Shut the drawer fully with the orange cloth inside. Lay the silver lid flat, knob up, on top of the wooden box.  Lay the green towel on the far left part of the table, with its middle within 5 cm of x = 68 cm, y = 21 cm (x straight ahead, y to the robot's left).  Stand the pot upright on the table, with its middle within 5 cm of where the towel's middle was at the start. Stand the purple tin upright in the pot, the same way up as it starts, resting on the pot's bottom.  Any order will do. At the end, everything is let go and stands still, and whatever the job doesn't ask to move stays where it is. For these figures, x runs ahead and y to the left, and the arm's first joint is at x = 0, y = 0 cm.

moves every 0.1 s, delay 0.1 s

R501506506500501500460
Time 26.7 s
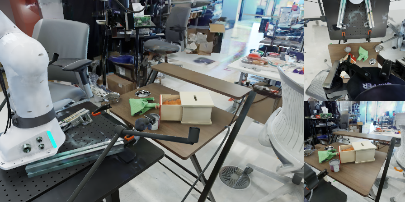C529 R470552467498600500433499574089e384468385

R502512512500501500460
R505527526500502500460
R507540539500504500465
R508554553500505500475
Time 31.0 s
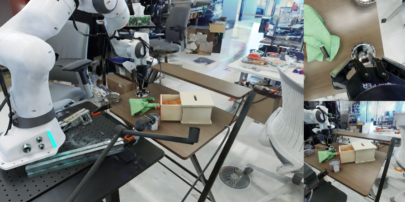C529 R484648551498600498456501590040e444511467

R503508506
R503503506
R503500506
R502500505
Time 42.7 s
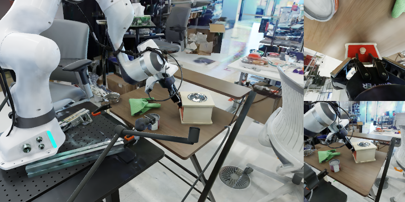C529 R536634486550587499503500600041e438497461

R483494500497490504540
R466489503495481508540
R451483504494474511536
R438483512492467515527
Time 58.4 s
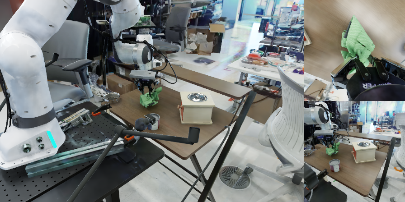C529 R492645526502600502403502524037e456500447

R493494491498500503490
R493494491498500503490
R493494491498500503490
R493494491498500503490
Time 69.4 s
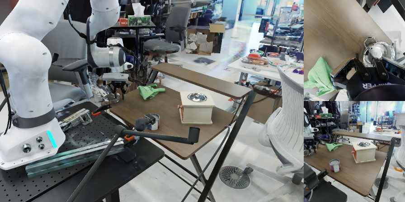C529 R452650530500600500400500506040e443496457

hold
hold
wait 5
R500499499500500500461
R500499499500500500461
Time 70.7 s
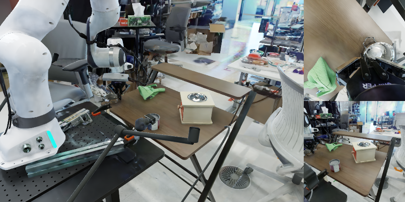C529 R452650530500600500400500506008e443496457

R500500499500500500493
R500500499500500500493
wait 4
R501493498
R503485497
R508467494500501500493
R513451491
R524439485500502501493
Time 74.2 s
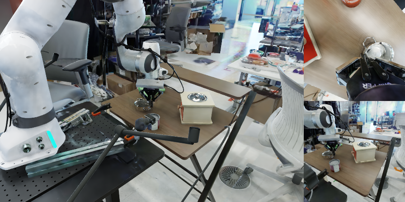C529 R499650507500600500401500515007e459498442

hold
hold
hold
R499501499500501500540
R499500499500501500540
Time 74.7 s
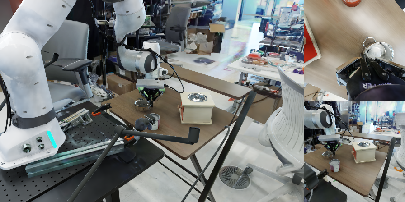C529 R499650507500600500401500515008e459498442

R499500499500501500540
R499499500500500500540
R499489500500500500540
R499480500500500500540
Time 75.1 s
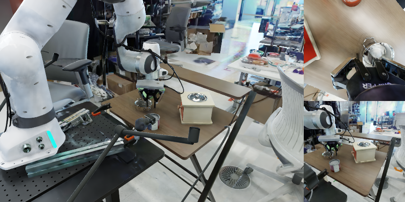C529 R499651507500600500401500515042e459498442

R500463491499500500540
R499448483499500500532
R497446459499500501522
R494451436498500502512
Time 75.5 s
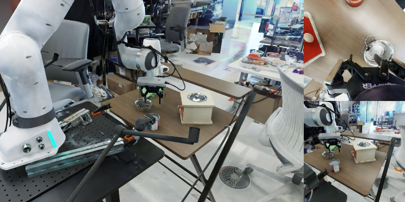C529 R502645507502600502401502515081e458495440

R492463413498500503500
R490474401498500503500
R488481403
R487484411
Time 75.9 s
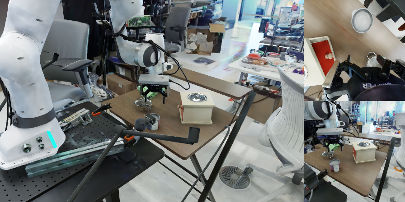C529 R504637486501600500401501515089e454485429

R486485432
R486486450
R487486472
R488488487
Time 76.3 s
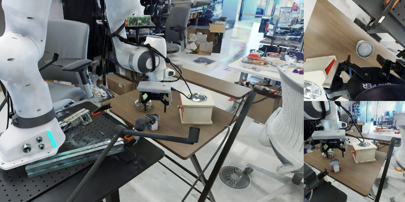C529 R504636465500600500401500515089e451480420

R489489495
R491490498
R491490498
R492490497
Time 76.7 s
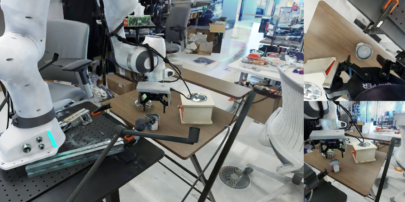C529 R503635464500600500401500515089e450479419

R493491497
R496493496
R498496497
R499499498
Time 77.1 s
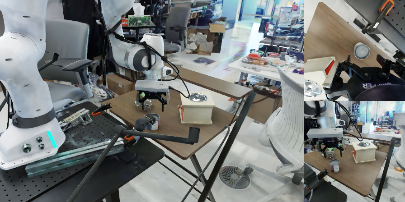C529 R502633464500600500401500515089e448478418

hold
R500502501
R501502501
R501502501
R501502501
R501502501
R501502501
R501502501
R501502501
R501510501
R501518500
R502527500
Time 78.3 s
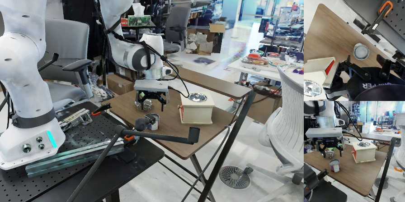C529 R501633463500600500401500515089e448477418

R504535500
R506535501
R506532502
R506523503
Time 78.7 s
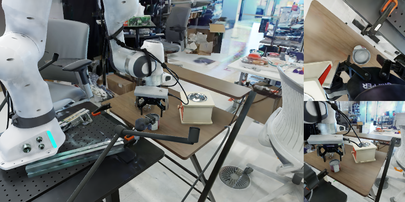C529 R500640462498600500401498514089e453481419

R507513504
R507507504500501497500
R507503503500501497500
R506502502500501497500
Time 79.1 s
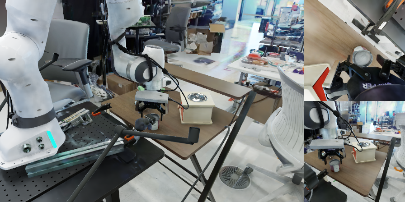C529 R500644462497600500401497514089e456484421

R505502501500501497500
R503502501
R502502501
R501502501
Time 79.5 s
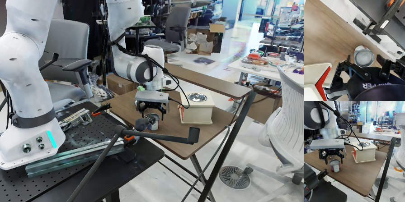C529 R501645463499600500401499515089e456484421

hold
hold
hold
hold
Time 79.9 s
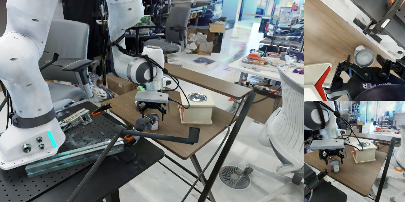C529 R501645463500600500401500515089e456485422

hold
R499500500500499500460
R499500500500499500460
R499500500500500500460
R499500500500500500460
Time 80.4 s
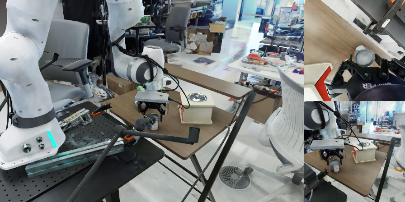C529 R501645463500600500401500515076e456485422

R499500500500500500460
R499500499500500500460
R499500499500500500460
hold
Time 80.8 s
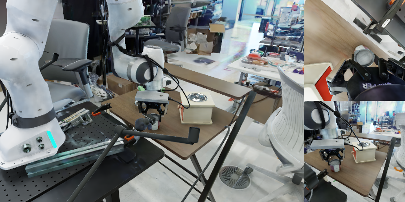C529 R502645463500600500401500515065e456485422

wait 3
R499492500
R499484500
R496472509
R494459518
R486458537
R479460551
R474467564
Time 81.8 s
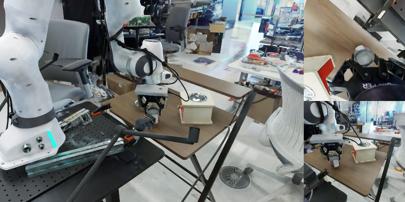C529 R501638470501600502401501514065e453482423

R473473574497501502490
R474477577497501502490
R477479576498502502490
R482486564498502502490
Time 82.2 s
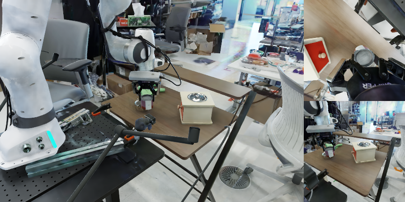C529 R494632489502600501401502513065e447480428

R487494552499502503490
R492507533499502503490
R496517519498502504490
R499516509498502504490
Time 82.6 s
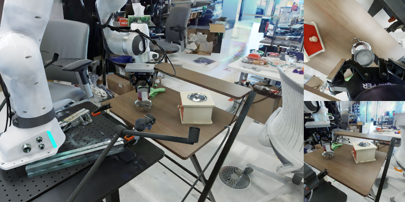C529 R488629507503600502401502513065e446482435

R502511504498502503490
R503504502
R503499502
R502496502
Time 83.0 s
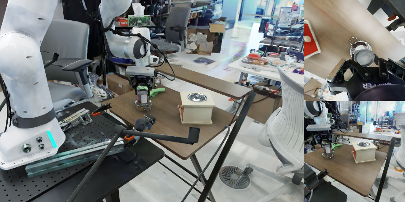C529 R488633508500600501401500514065e448485437

R502496502
R501497501
R500498501
R498499501
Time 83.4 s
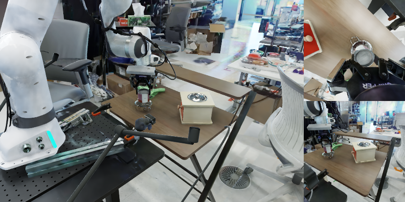C529 R489633508500600501401500515065e448485437

R498499501
R497500501
R498500500
hold
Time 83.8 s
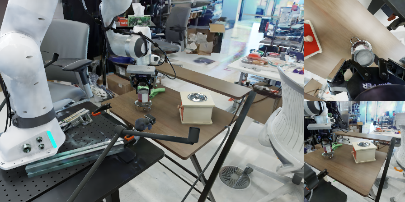C529 R489632508500600500401500515065e448485437

hold
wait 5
R500506500
R499511501
R500519501
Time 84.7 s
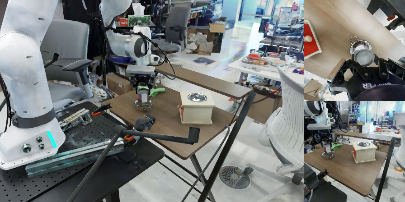C529 R488633509499600500401500516066e449485437

R501526502
R503528504
R506528505
R508525505501499497490
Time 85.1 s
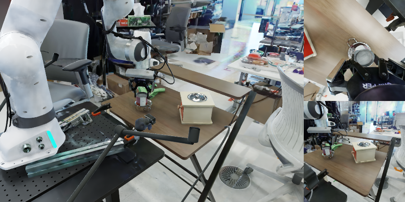C529 R486638508497600499401497516066e450487439

R509521505501499496490
R509514505501499496490
R508508505501500496490
R508504505502500496490
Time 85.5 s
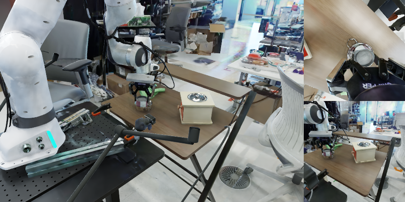C529 R486644508496600498401496515066e453491441

R508503504501500496490
R508503503501500496490
R507503503501500496490
R506503503501500497490
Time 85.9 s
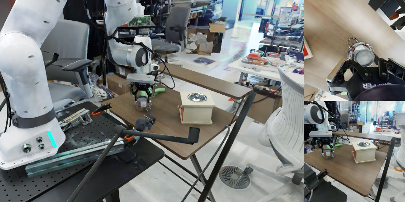C529 R487644508498600499401498515066e453492442

R503502502
R502502501
hold
hold
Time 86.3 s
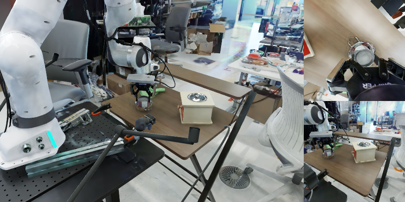C529 R488644509500600500401500515066e453492442

hold
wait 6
R499501499500500500524
R499501499500500500524
R499501499500500500524
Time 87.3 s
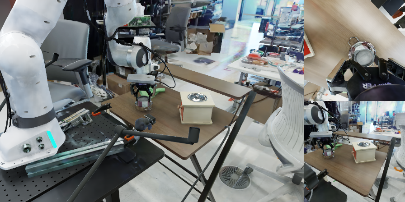C529 R488644509500600500401500515069e453492443

R500499500500500500517
R501489502500500500507
R502480502
R501465501
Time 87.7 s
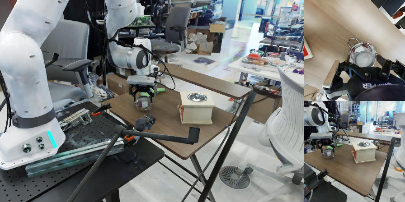C529 R488646509499600500401499515089e453493443

R498451499
R496433497
R494420493
R492419489
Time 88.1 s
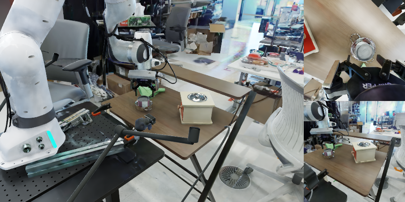C529 R490637512501600501401501516089e451489440

R489424485
R487440483498498501500
R486455483498498502500
R485472484498498502500
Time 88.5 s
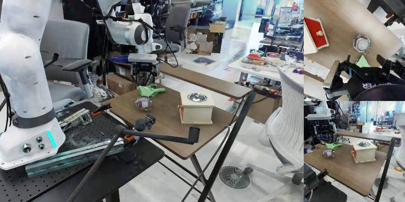C529 R492618513502600501401502517089e443479434

R486483485498498503500
R487490486499498503500
R487492487499499503500
R488491488499499503500
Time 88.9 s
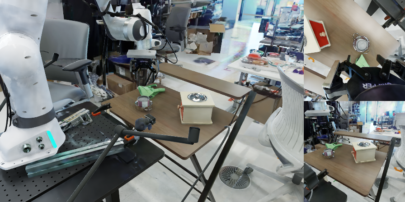C529 R491614512503600501401502516089e440477432

R489490490499499503500
R491490491
R494491493
R496495496
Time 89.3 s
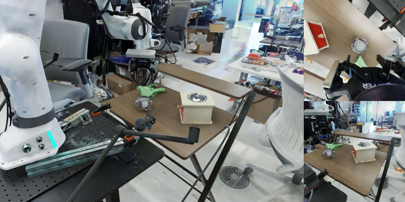C529 R489613510500600500401500516089e439476431

R498498498
hold
R501503501
R502503502
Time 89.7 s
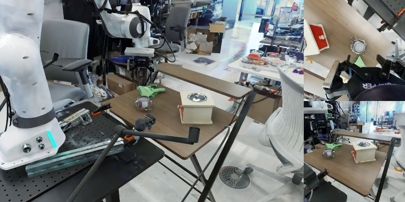C529 R488611509500600500401500515089e437475430

R502502502
R501502503
R501502503
R501502503
R501502503
R501502503
R501502503
R502502503
R502501503
R502501503
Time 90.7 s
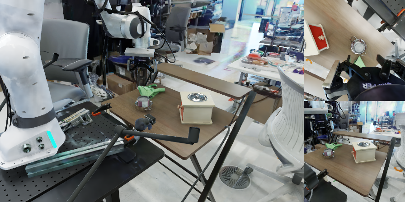C529 R488612508500600499401500515089e437475430

R501500502
hold
hold
hold
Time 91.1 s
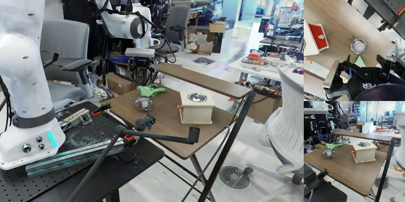C529 R488612509499600500401499515089e438475430

hold
hold
hold
hold
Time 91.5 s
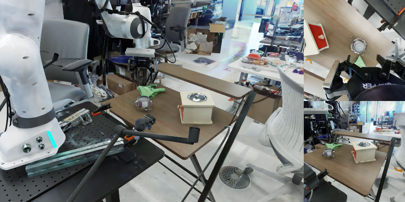C529 R488612509499600500401499515089e438475430

done
